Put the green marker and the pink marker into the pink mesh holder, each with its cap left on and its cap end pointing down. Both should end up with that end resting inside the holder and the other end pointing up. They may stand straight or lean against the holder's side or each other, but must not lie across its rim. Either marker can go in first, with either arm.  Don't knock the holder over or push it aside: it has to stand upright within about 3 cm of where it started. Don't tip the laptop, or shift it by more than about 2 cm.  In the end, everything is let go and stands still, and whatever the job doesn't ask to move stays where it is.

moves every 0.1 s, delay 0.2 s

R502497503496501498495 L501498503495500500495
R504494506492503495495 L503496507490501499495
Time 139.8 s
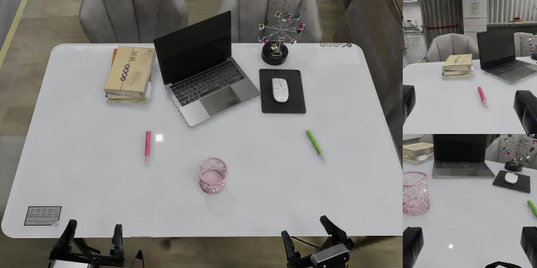C561 R565699295471524593594491532089 L440688293506500600599510494089

R507487517484505492491 L506491517482501499491
R510480526479506488493 L509477525478502497493
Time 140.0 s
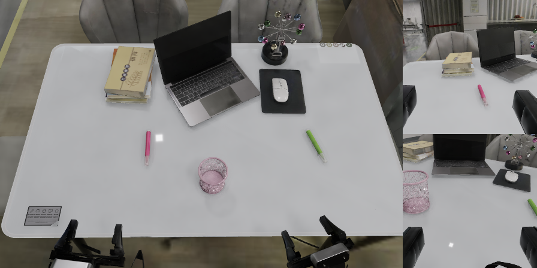C561 R565700295471526592594491532086 L440690293506504600599510494086

R513478543474507486491 L513471539474501496491
R516479555470507485494 L516472550471501496494
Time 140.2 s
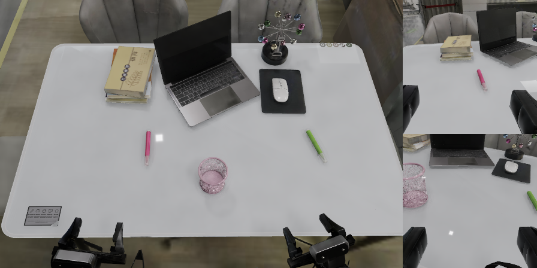C561 R565698298475537589595491530080 L441692295506518598599510492081

R520488568469506487492 L519481562469500496491
R523495575468505490494 L520488570468499497493
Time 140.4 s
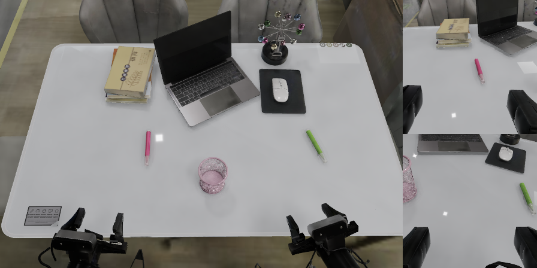C561 R567695305483552584595487528075 L442689301507535594599507490075

R527507577470504492491 L521499576468497498491
R530513575471503494494 L521506578469497499494
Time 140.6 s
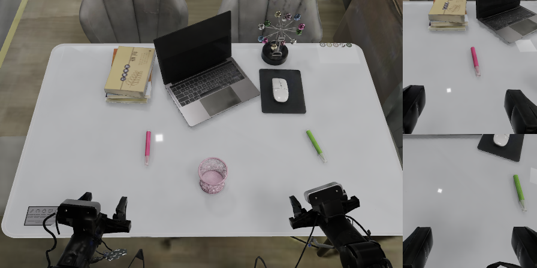C561 R570692317490567573595485527070 L445688311508553585599502489070

R534522569473502497491 L521517576471496500491
R537525563475501498494 L521522572473496502494
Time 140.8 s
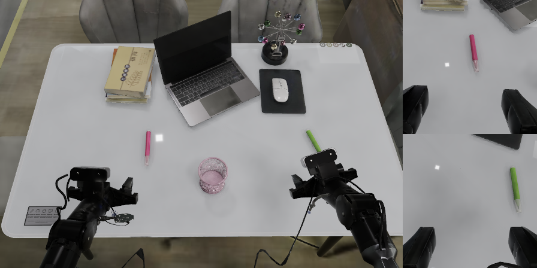C561 R573695331495580560595485527064 L447691324507570571600499491064

R540532555476500500491 L520530565474495502491
R541534548477500501494 L518534559475494503494
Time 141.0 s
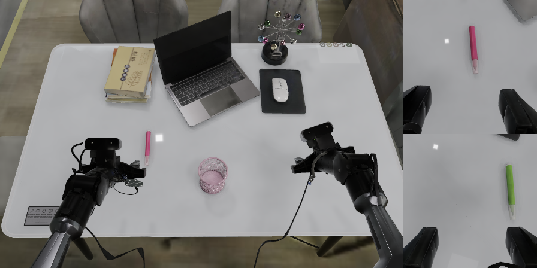C561 R578701345498588547595487528059 L450698337506582557600498493059

R538531535480500502491 L515532547479494504491
R535525525483499503494 L512526536482494504494
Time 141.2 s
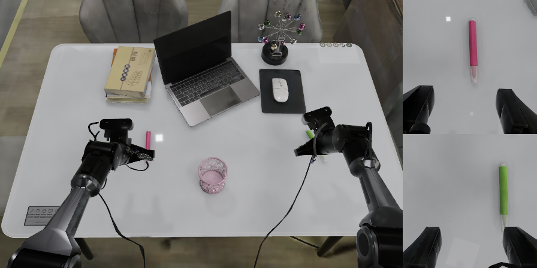C561 R585710356499594534595491529054 L453707349503591542600499496053

R526511512487499503491 L509510522487496503491
R519500503491498503494 L506496513491496502493
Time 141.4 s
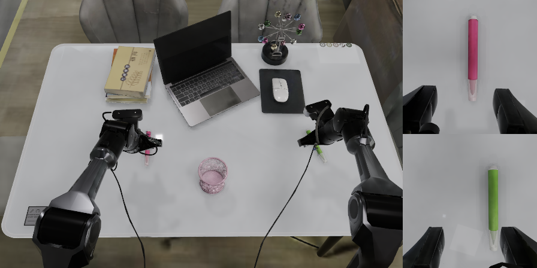C561 R591720365499597523596495529048 L455719358500596528600500499048

R509485495495498502500 L503480505497497501500
R503475491498498501500 L502468500
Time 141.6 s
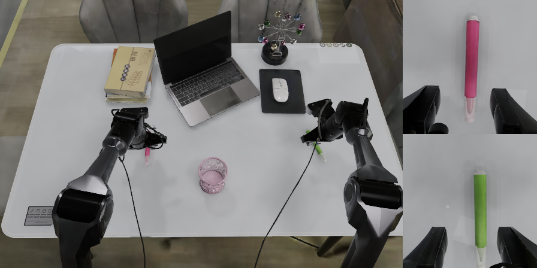C561 R595728369498599515596498529043 L456727362498598519600502501042

R500469490 L502462498503499500500
R499467490 L502460498503499500500
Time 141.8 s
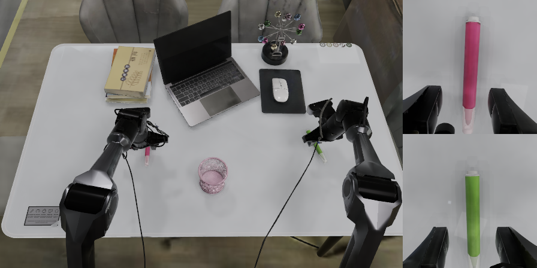C561 R597731369497599513596499529041 L456731363497599515600503502040

R499468489 L501460498503499500500
R499468488 L501460497503499500500
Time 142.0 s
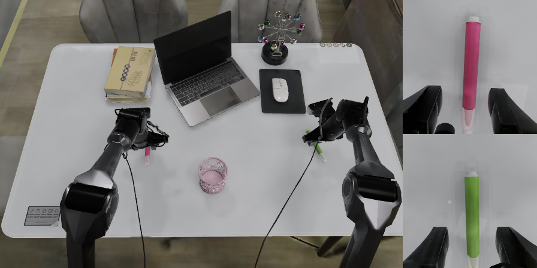C561 R597731370497599513596499529041 L456731363497599515600503502040

R499470490 L501464497503500500500
R499475493 L500472498
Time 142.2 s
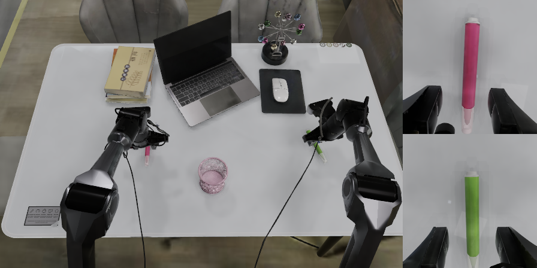C561 R597730369497599512596499530041 L457729363497599515600503502040

R499485496 L500483499
R499493498 L500493499
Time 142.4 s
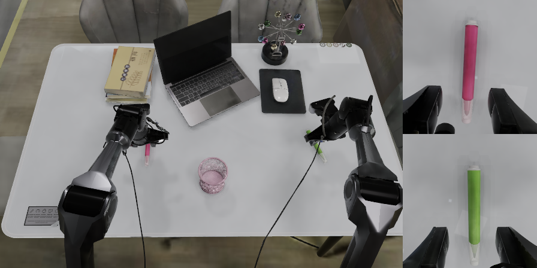C561 R597725368496599512595500530041 L457724363497599517600503502040

hold
hold
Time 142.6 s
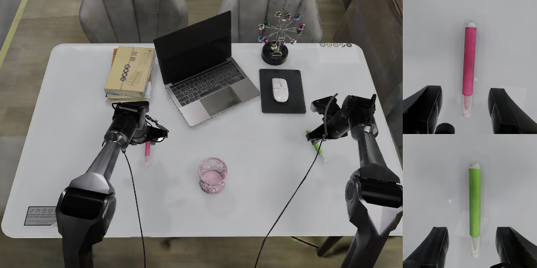C561 R597723367496599512595500530041 L457721363497598518600503502040

hold
hold
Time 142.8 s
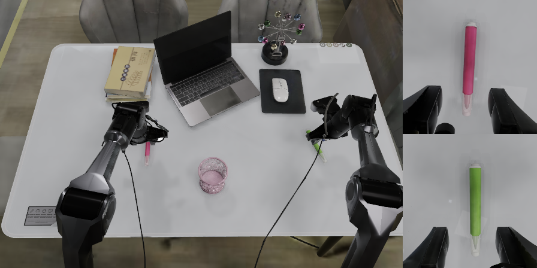C561 R597723367496599512595500530041 L457721363497598517600503502040

R500506507 L500505508
R499511513 L501510515
R497523524 L502522527501500500500
R494534530499500501500 L501535533501500500500
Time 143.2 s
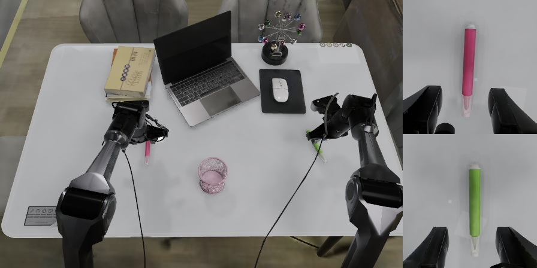C561 R597722368496599513595499530041 L457721364497598519600503502040

R492538527 L500538531
R491536522 L499536527
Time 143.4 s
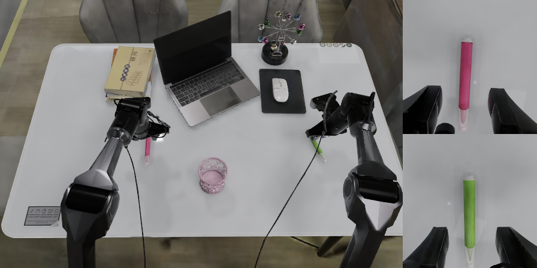C561 R598725372496599514595499530041 L458724369497598520600503502040

R491527515 L497526520
R492519512 L497519514
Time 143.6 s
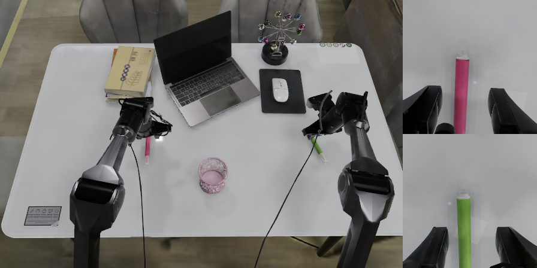C561 R597732376496599513595500530041 L459731373497598519600503502040

R493511509 L497511509
R495506507 L497506507
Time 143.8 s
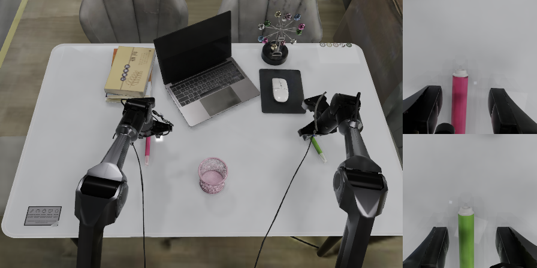C561 R596737378496599511595501531041 L459735376497598519600503502040

R495505505501500500468 L497502506502501500469
R495505504501500500468 L497502504502501500469
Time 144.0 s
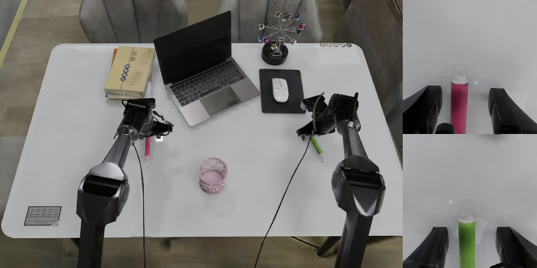C561 R596738379496599511595501531041 L459737377497598518600503502040

R495505503500500500482 L497502504501501500482
R496505503 L496502503501500500495
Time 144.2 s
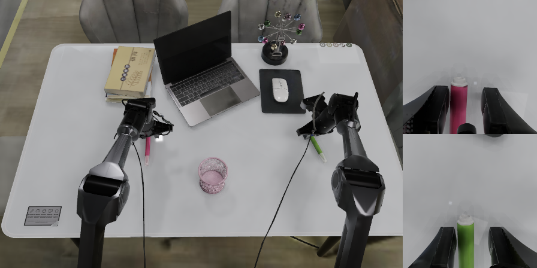C561 R595738379496599512595501531021 L459737377497598519600503502021

R496505503 L496501503501500500495
R496505502 L496502502501500500495
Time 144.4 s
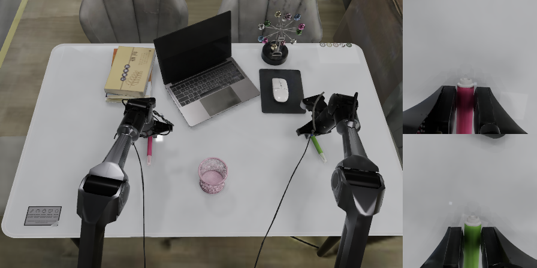C561 R595738379496599512595501531014 L459737377497598519600503502014

R496504501500500500505 L497502502501500500504
R497504500 L498502501
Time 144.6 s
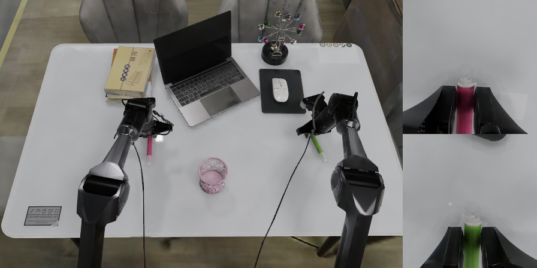C561 R595738380496599512595500530014 L458737378497598519600503502014

R498504500 L498501500
R498504500 L499501500
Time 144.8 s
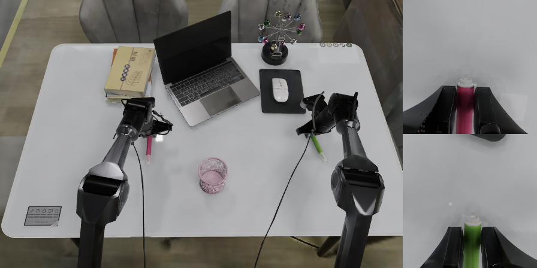C561 R595738380496599512595500530014 L458737378497598520600503502014

R498503500
R498503500
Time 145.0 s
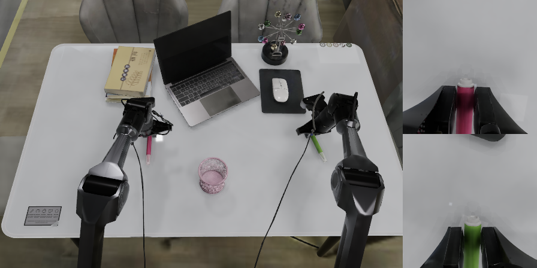C561 R595738380496599512595500530014 L458737378497598520600503502014

R498504500
R498504500
R499503500
R499503499
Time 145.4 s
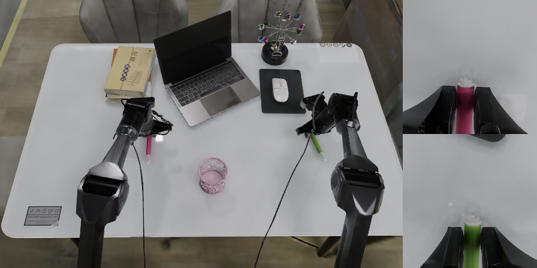C561 R595738380496599513595500530014 L458737378497598520600503502014

R499503499
R495491502503500500500 L501492501502500499500
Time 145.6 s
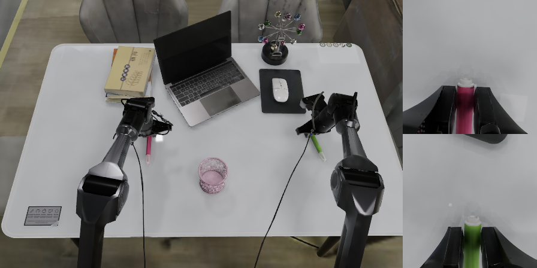C561 R595738380496599513595500530014 L458737378497598521600503502014

R492480504506500499500 L502483502505501499500
R476463509512499498500 L506467506511502498500
R464447514518497498500 L511451510517504497500
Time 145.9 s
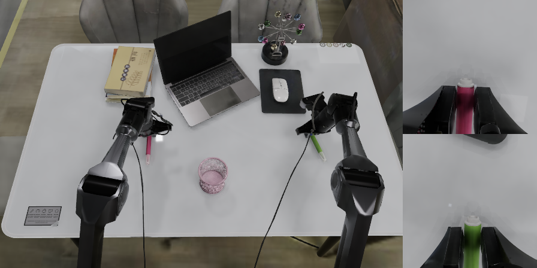C561 R595738380496599514595500530014 L458737378497598521600503502014

R450434517524496498500 L517439513524505495500
R443428518528496498500 L520435515528507495500
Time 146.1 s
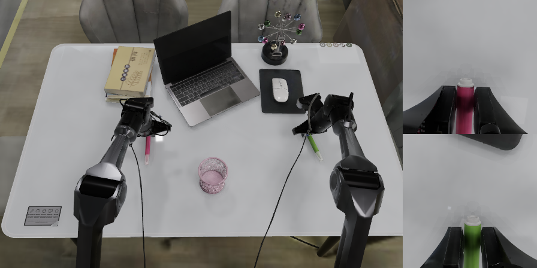C561 R590736381496598518595498531014 L457734378498597525600502501014

R437431513529496500500 L523438513529508495500
R434435509530495502500 L525441511529508495500
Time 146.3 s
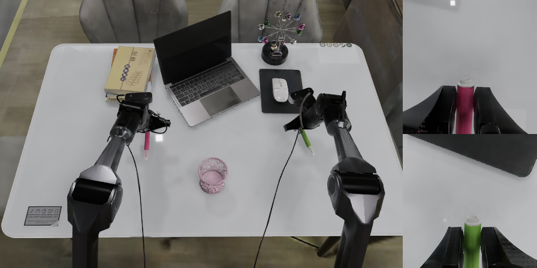C561 R581727383496596529594494533014 L458726380500593536600501499014

R432438502530494505500 L526443508530508494500
R432439498530494507500 L526444506531509494500
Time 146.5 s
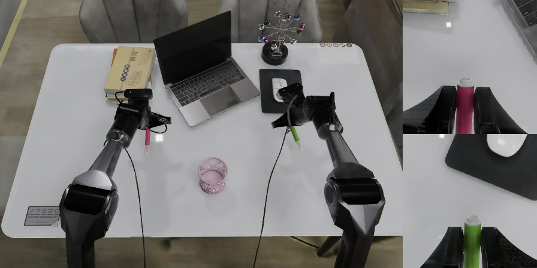C561 R569718384494591541593491535014 L460718381503587548600500495014

R433440491531493509500 L525443503531509494500
R432441487531492511500 L525443501532509493500
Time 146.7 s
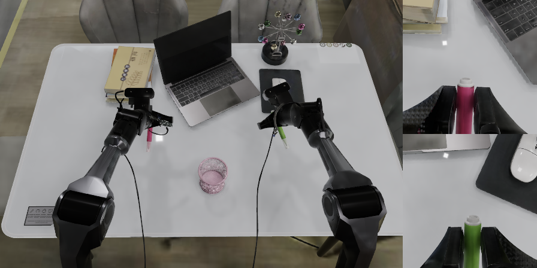C561 R556711382489585552592489538014 L463712381506580559600499491014

R434442479531491513500 L524443496532508493500
R435443473530490515500 L524443492533508492500
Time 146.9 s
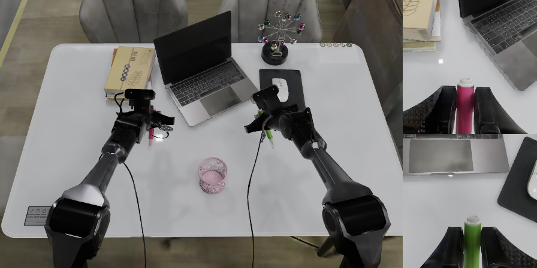C561 R544705378482577562591489540014 L465706380510571569599499487014

R438445464529489518500 L523444486533508491500
R441447458529488521500 L522445482534508490500
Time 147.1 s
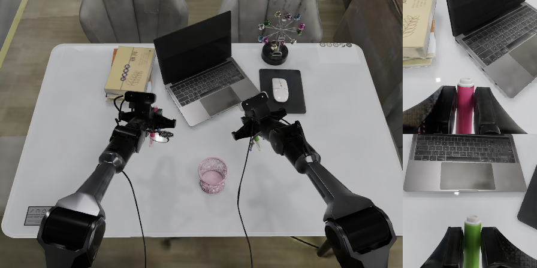C561 R533699373474567569589489544014 L468700378514561578598500482014

R451452456526489522500 L519449479532508491500
R458457456524488521500 L516453477530507491500
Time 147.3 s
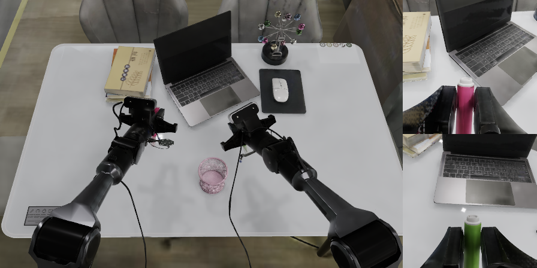C561 R523694364464556574587491549014 L470695375519549585598500478014

R469462463520489518500 L513459480526506492500
R477466470518491516500 L512464482522505492500
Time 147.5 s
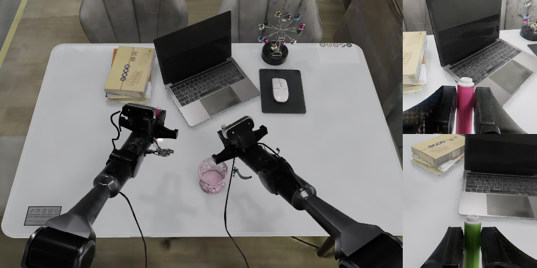C561 R515690355454545577584496553014 L472690371523537590597500475014

R485471481514494513500 L510469489518504493500
R489474489512496510500 L509473493515503494500
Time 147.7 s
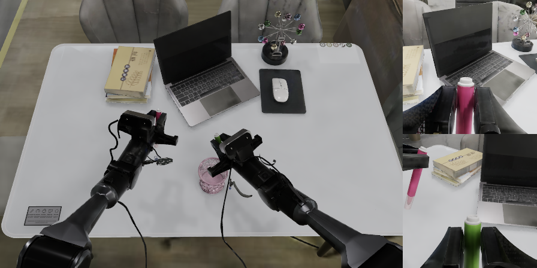C561 R511688348446536576582499558014 L472687367526527593596501472014

R493476497510498508500 L509477498511502495500
R496478502509499506500 L508480501509502496500
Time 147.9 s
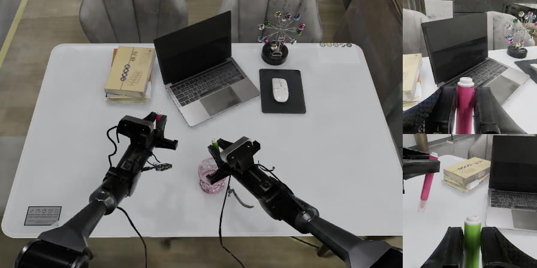C561 R509686344442531576580501560014 L473685364528521593596502471014

R497479505508500505500 L508481503508501496500
R497479506507500505500 L507481504508501496500
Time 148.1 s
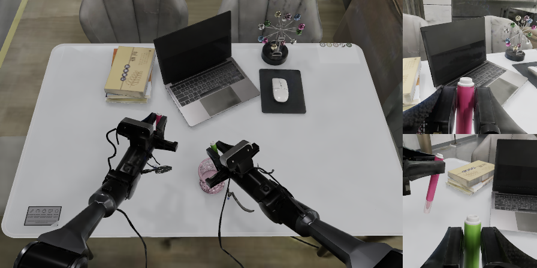C561 R508686342441529575579501561014 L473684363529519594595502470014

R498479507507500505500 L507481504508501496500
R498480507508500505500 L507482504508501495500
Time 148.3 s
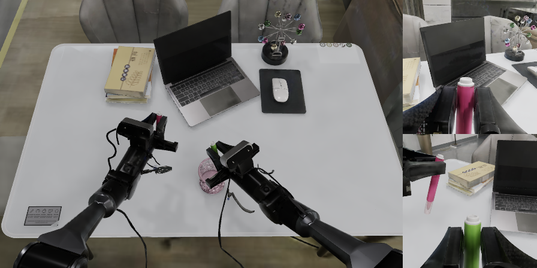C561 R508685342441529576579501561014 L473684363529519594595502470014

R498481506507500504500 L506484504507501496500
R498485505505500503500 L504488504504500497500
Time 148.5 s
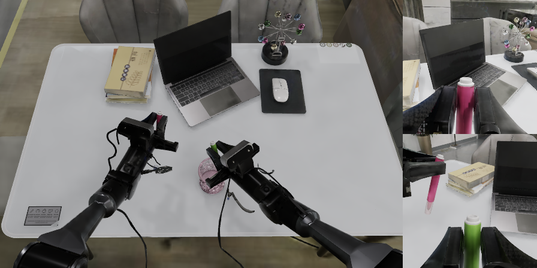C561 R508685342441527576579501561014 L474683363530517594595503469014

R499491504503500501500 L502494504
R500496503 L501500502
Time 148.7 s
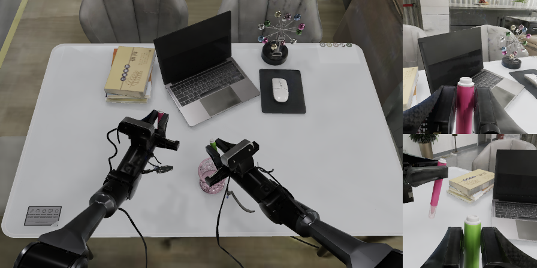C561 R508682343440523577579501561014 L475680364531513594595503469014

R501499502 L500502501
L500502501
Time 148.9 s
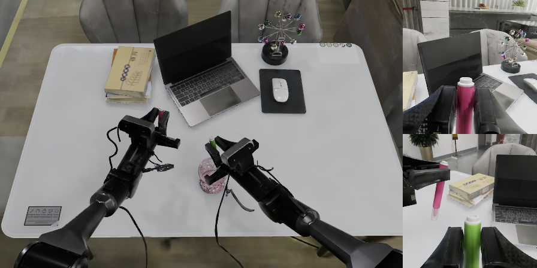C561 R507680343440521577579501561014 L475679364531512594595502469014

hold
hold
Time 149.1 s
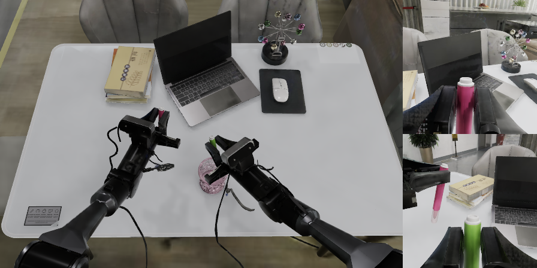C561 R508680344440521577579501561014 L475679364531512594595502469014

hold
hold
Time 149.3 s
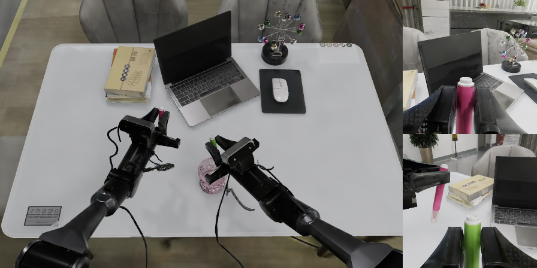C561 R508680344440521577579501561014 L475680365531512594595501469014

R500511500
R499520500
R499540500
R500557499
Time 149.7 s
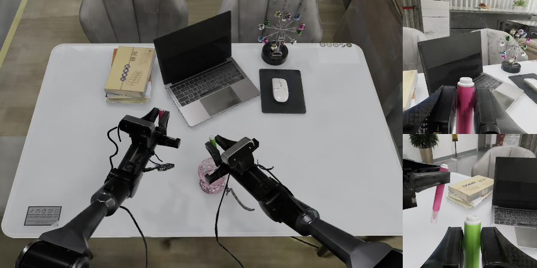C561 R507680344440520577579500562014 L475679365531512594595501469014

R501562498
R502559498
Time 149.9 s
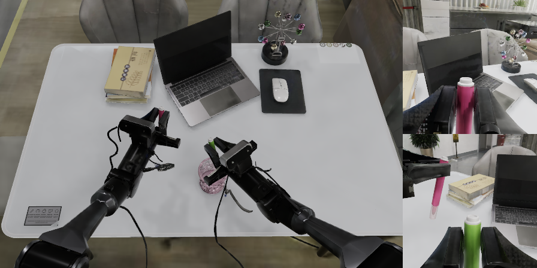C561 R507686344439520577578500562014 L475679365531512594595501469014

R502545498
R502535497
